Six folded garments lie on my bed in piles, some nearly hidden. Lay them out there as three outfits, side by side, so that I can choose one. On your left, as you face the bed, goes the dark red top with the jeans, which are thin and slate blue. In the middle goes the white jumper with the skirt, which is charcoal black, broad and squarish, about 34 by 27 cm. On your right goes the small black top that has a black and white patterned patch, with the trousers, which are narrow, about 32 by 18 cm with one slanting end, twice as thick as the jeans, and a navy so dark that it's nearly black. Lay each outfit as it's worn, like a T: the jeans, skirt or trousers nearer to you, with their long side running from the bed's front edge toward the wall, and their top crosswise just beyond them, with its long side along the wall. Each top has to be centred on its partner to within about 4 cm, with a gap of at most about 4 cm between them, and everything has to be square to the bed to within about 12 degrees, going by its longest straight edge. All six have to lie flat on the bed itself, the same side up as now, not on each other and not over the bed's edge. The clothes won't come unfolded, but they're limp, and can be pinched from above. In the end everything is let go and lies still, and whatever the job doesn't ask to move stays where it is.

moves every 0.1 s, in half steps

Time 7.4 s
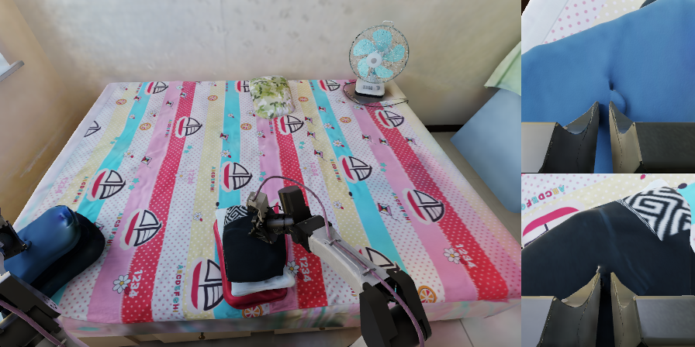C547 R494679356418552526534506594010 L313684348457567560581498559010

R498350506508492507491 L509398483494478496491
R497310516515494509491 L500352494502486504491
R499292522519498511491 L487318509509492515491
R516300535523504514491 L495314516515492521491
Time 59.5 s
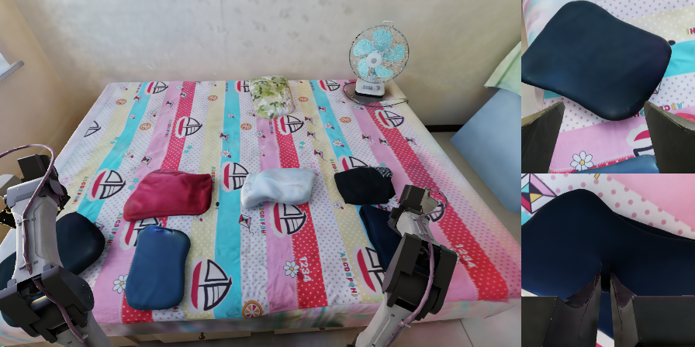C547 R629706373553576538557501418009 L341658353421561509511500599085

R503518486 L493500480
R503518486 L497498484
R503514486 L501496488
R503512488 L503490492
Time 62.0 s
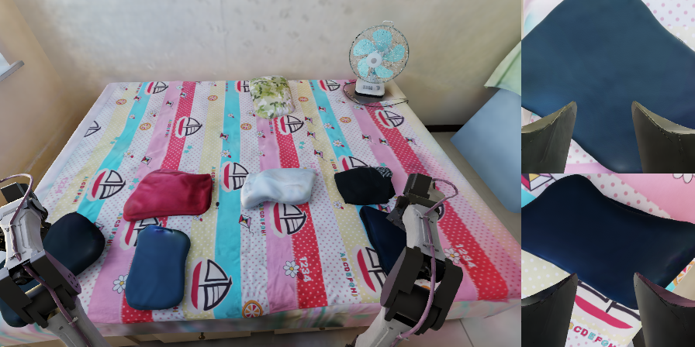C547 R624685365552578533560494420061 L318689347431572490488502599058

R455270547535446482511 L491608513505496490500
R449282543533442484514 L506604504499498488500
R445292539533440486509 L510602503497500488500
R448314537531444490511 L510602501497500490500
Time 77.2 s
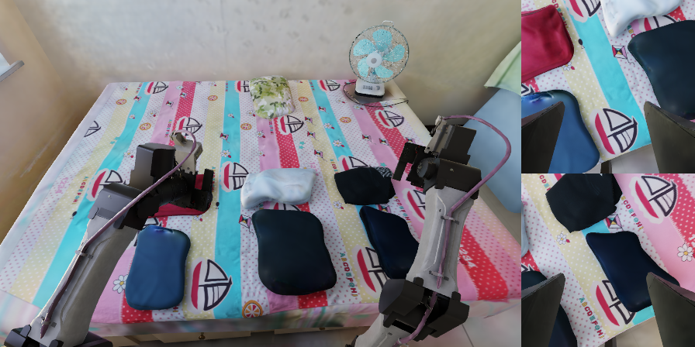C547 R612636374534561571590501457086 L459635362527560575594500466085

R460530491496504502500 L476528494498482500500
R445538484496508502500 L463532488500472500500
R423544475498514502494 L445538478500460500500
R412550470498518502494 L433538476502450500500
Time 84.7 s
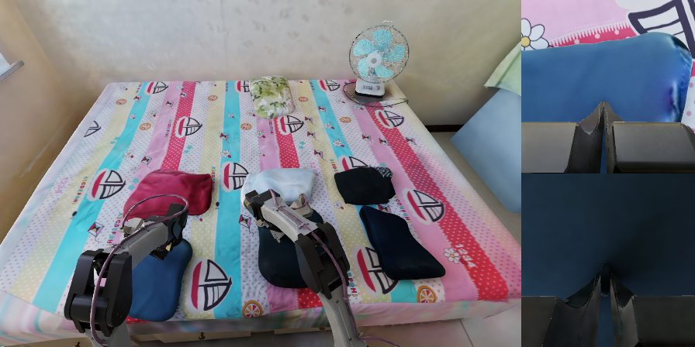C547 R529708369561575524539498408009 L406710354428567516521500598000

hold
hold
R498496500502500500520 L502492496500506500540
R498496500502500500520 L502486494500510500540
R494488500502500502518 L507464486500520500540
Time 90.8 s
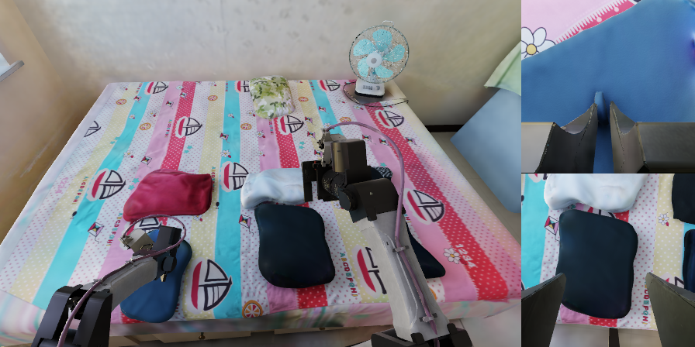C547 R543635366489561578599501514084 L408712344436566538552501585012

L500492496502450496490
L502460502506466498490
L501430508510480499491
L503402520512490499491
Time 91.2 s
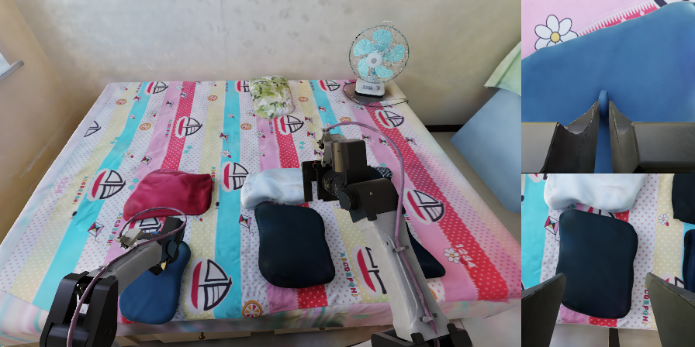C547 R543635366489561578599501514084 L407708341430569520534507594010

L502386528514494499491
L499394550518488499491
L495402582526482500491
L490440592530478500491
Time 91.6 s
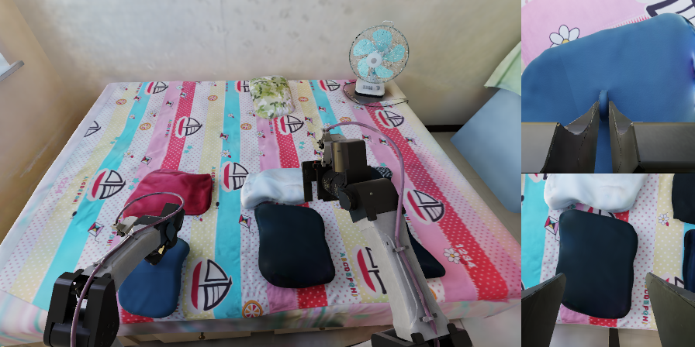C547 R543635366489561578599501514084 L408698345430570515530510595010

L483478581526476502491
L485506553520482503491
L489514539520488503491
L494516532520494503491
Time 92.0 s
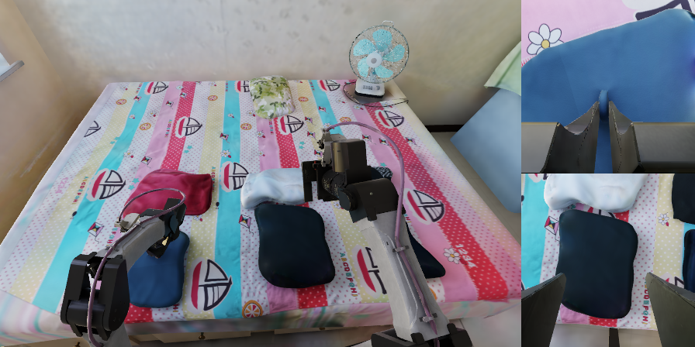C547 R543635366489561578599501514084 L407704352430570512523506597010

L495526520516496505491
L493532510510496505491
L492528505508496507491
L492512505506496506491
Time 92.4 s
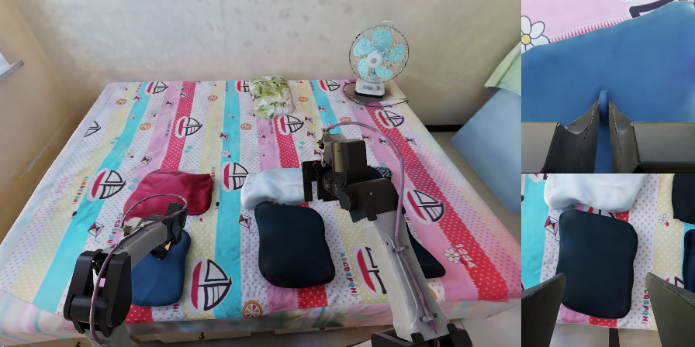C547 R543635366489561578599501514084 L407710353430570515523502597010

L492502503504496506491
L492496501504496506491
L492492503506496506491
L492492503506496506491
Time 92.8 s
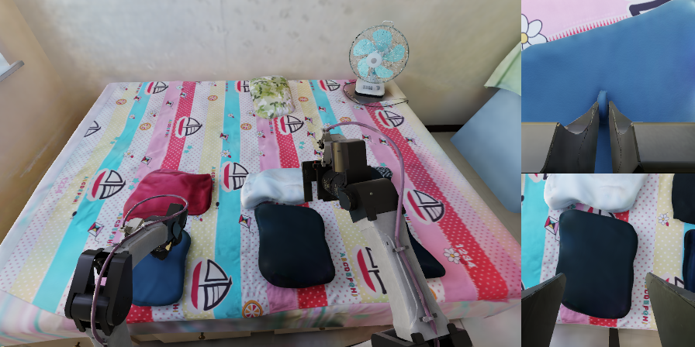C547 R543635366489561578599501514085 L407711353430570515523502597010

L492492501504496506491
L492492501504498506491
L492492503504498506491
L494494502
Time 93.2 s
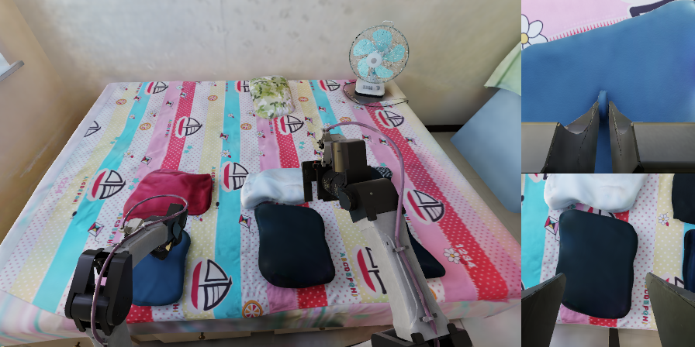C547 R543635366489561578599501514085 L406711353429569515521501598010

L494494502
L496496502
hold
hold
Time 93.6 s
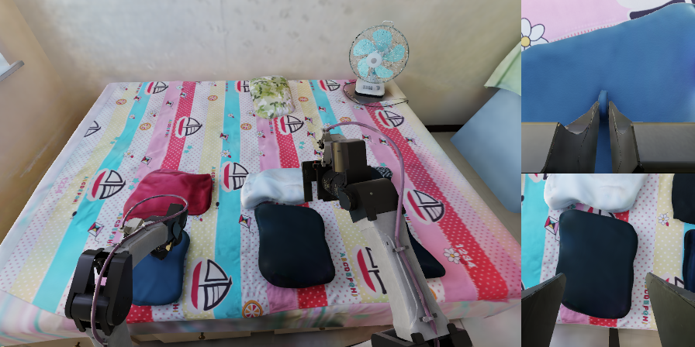C547 R543635366489561578599501514085 L406711353428568515521501598009

hold
hold
hold
L502500500500500498520
L502500500500500498520
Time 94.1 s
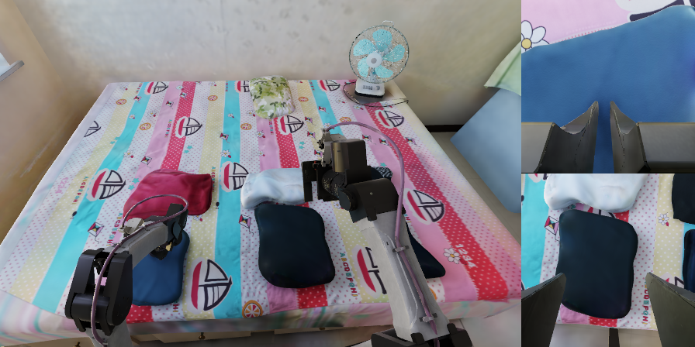C547 R543635366489561578599501514085 L405710354426566515521501598020

L502500500500500498516
L510506501501502492500
L512508501501502490500
L512508499499502490500
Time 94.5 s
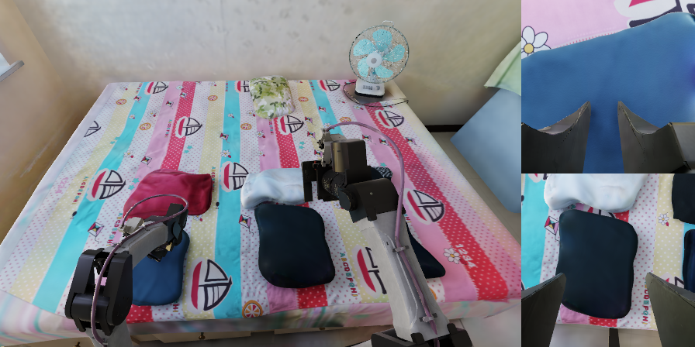C547 R543635366489561578599501514085 L405710354426565515521501598028

L510506499499502492500
L510496499498500494500
L510484499
L514458501502500498508
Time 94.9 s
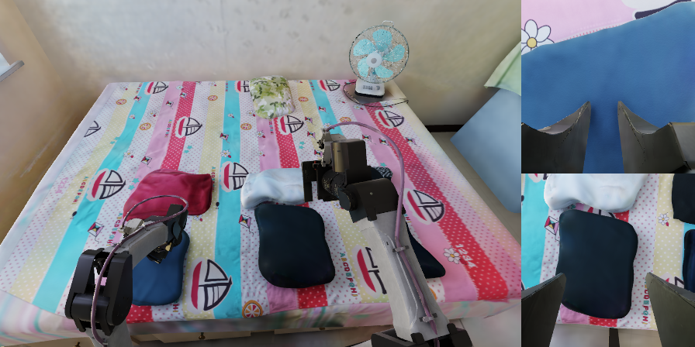C547 R543635366489561578599501514085 L405710351427567512521505598030

L519434509508500499508
L525400520514502499514
L534374526518506497510
L536352530522520497515
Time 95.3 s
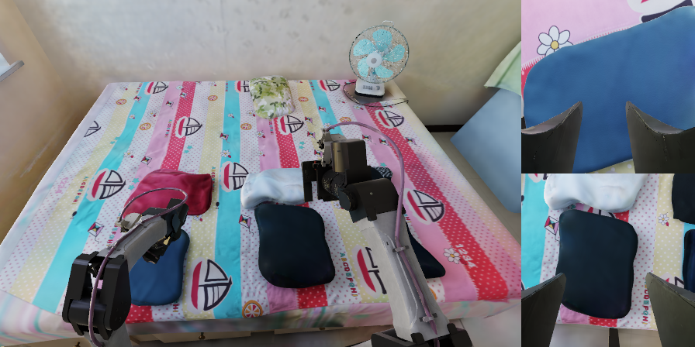C547 R543635366489561578599501514085 L407700350427568511523508597048

L534344530522530499510
L525352522516546501511
L517362519510558503506
L511370515506568504509
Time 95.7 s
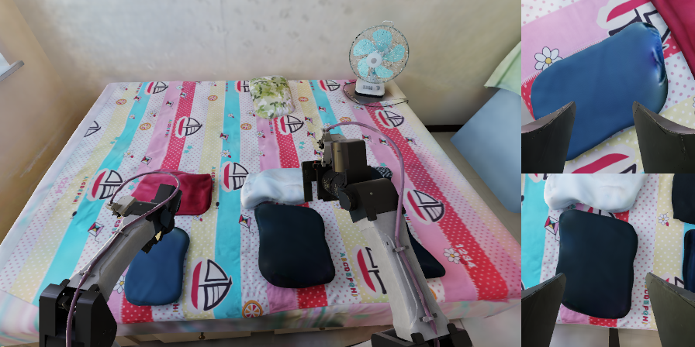C547 R543635366489561578599501514085 L410679354432566533542498591062

L509376509499576508506
L508382503495582510509
L502386498493582512506
L504386502495584510509
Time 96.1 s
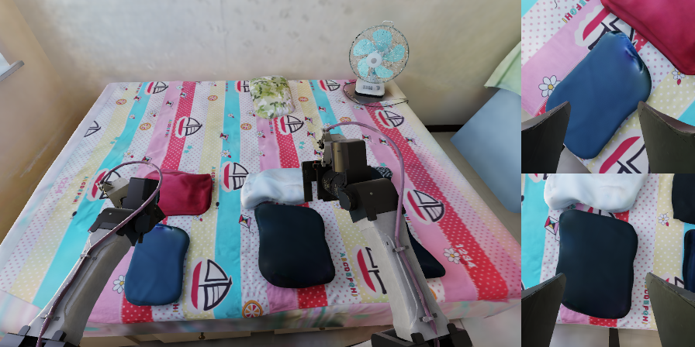C547 R543635366489561578599501514085 L410662355447565555572499569073

L509378509501586508506
L513374513508584507508
L519376511510582505505
L522390507510572503506
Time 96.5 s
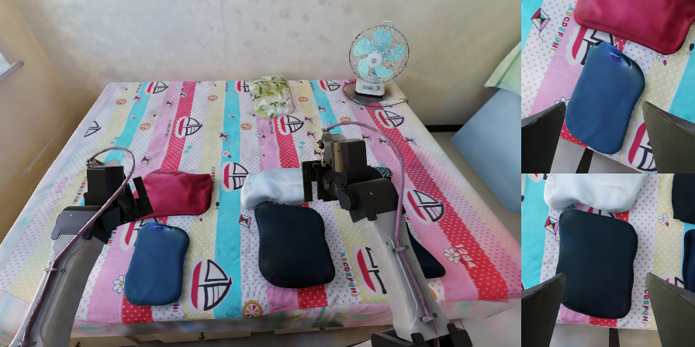C547 R543635366489561578599501514085 L409647356469564571592501539082

L524404508510566501500
L524424508510554501500
L521440511510546501500
L521460509506532498500
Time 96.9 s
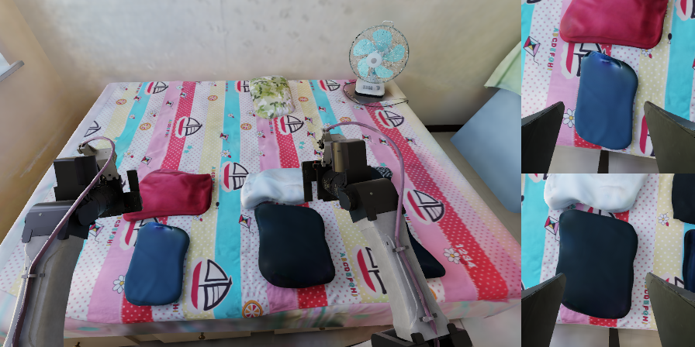C547 R543635366489561578599501514085 L410637356486562577599501517085

L518470507506520498500
L514474505506512498500
L510476505506508498500
L508474505508506499500
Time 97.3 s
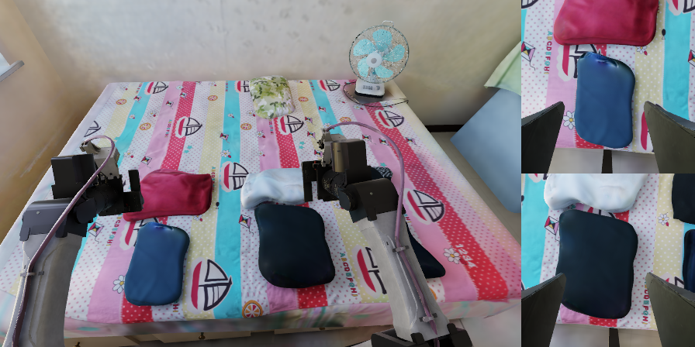C547 R543635366489561578599501514085 L411637357491562578599501512085

L506476504508504499500
L504480502506504498500
L502484502
L502490500
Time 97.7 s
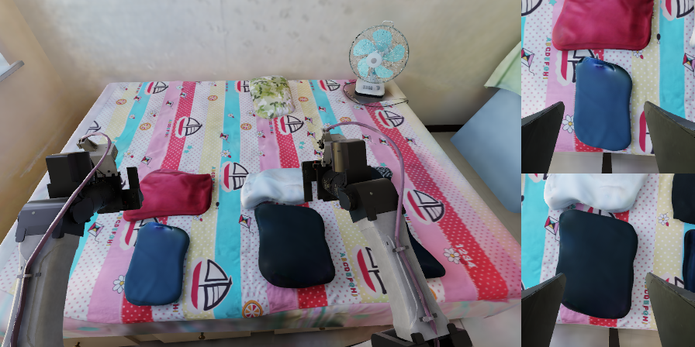C547 R543635366489561578599501514085 L412634357492560580600500510085

hold
hold
hold
hold
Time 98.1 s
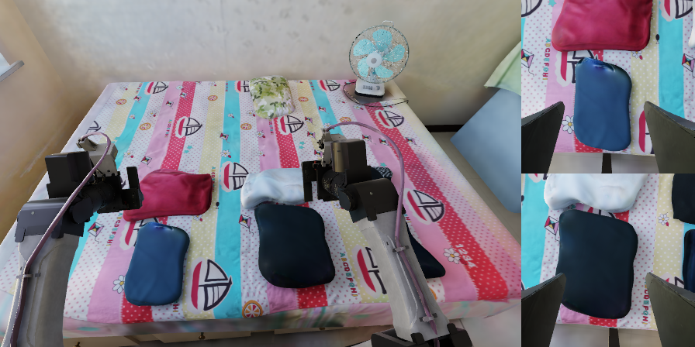C547 R543635366489561578599501514085 L412633357493560580600500509085

hold
hold
hold
hold
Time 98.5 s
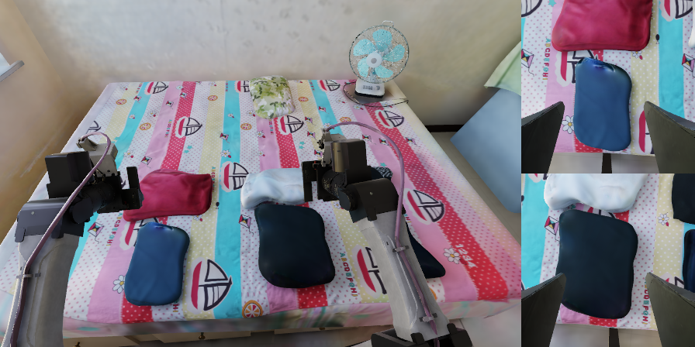C547 R543635366489561578599501514085 L412633357493560580600500509085

hold
hold
hold
hold
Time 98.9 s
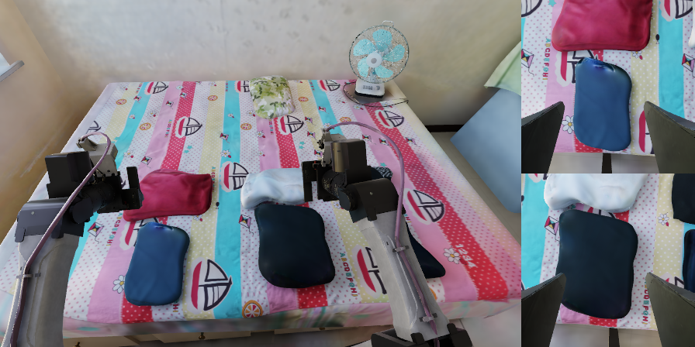C547 R543635366489561578599501514085 L412633357493560580600500509085

done
